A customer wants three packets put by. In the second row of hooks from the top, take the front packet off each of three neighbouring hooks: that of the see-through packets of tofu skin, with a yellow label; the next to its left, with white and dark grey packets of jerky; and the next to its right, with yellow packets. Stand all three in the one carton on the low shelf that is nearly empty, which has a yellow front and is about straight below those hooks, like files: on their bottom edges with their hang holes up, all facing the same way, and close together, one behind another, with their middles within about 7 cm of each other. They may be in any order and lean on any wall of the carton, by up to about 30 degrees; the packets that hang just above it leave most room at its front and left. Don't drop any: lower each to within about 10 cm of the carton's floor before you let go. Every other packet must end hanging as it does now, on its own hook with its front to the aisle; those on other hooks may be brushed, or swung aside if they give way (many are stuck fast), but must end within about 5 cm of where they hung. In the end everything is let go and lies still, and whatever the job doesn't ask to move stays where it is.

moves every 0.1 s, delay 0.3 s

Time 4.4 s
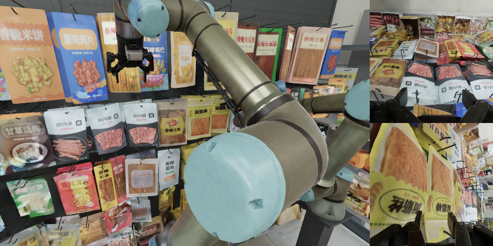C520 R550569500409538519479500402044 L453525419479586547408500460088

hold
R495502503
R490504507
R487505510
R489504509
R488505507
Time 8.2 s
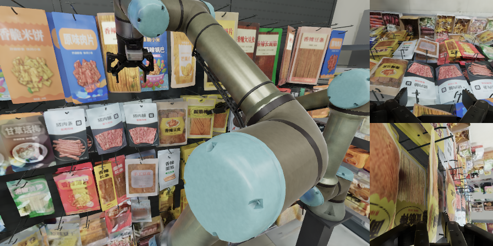C520 R532577497408538506493499400024 L453525419479586547408500460088

R499500500500500500476
R500500500500500500492
R500500500500500500495
R500500499500500500495
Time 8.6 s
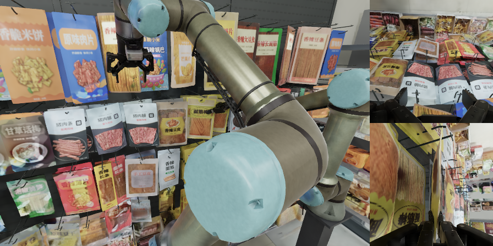C520 R531576497408538505494500400005 L453525419479586547408500460088

R500501500500500500495
hold
hold
hold
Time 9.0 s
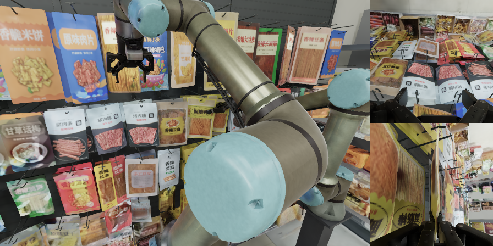C520 R531576497407538505494500400005 L453525419479586547408500460088

hold
R501498499
R501496498
R501496498
R500497499
hold
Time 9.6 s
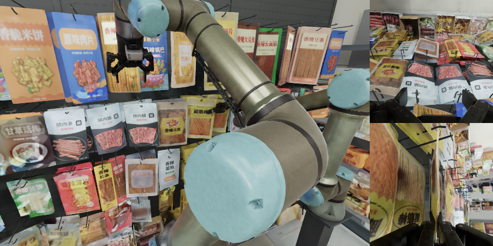C520 R532576497407537505495500400004 L453525419479586547408500460088

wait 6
R502497495
R504495491
R506494488
R505495489
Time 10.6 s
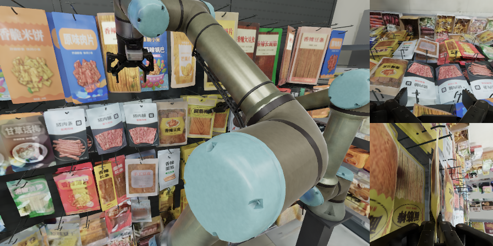C520 R532575496407537505495500400004 L453525419479586547408500460088

R505497489
R505497489
R505498488
R504499489
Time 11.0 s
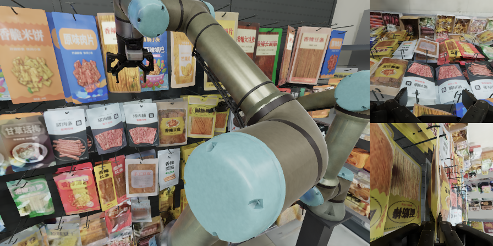C520 R533573493407537505494500400004 L453525419479586547408500460088

R504502488
R505505487
R506504486
R506502487
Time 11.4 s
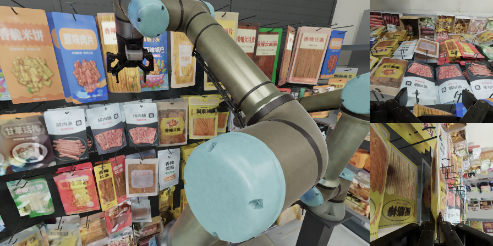C520 R535573489407537505494500400004 L453525419479586547408500460088

R505501488
R505502490
R504502491
R503501493
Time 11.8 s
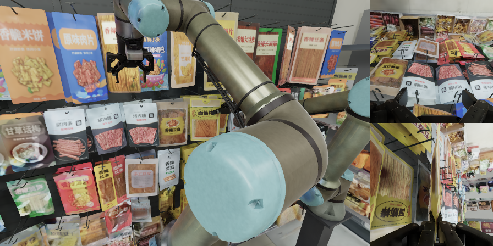C520 R537573484407537505495500400004 L453525419479586547408500460088

R507493485
R510484477
R509486480
R504494491
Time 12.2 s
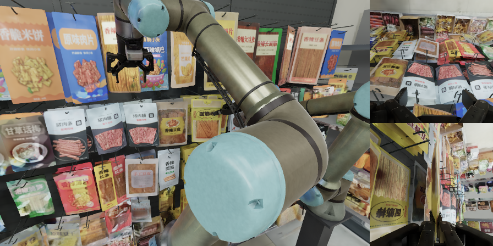C520 R539573481407537505495500400004 L453525419479586547408500460088

R500502500
hold
hold
hold
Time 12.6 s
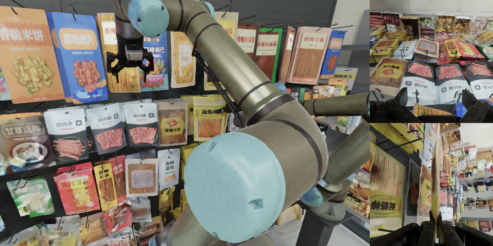C520 R541569476407537505495500400004 L453525419479586547408500460088

hold
R498502496
R490505486500499499495
R480509469500497497495
R470513452500496497495
R465513438501495497495
R464514426501494498495
R466512418501494499495
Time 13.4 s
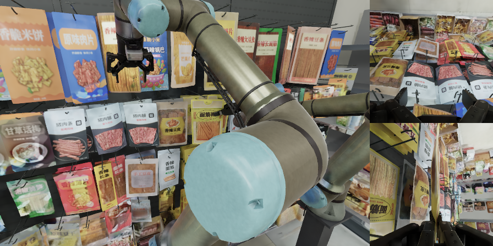C520 R536571469408539503497500400004 L453525419479586547408500460088

R471509413500494501495
R476507412499495502495
R484505417499495503495
R490502427499497503495
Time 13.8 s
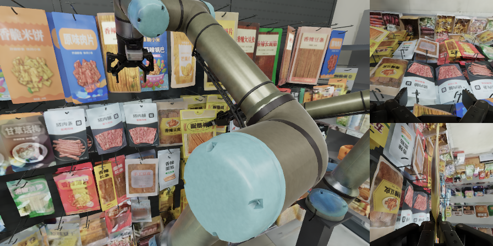C520 R524576442409541498504502400004 L453525419479586547408500460088

R495501443499497503495
R498500463
R499500484
R500500496
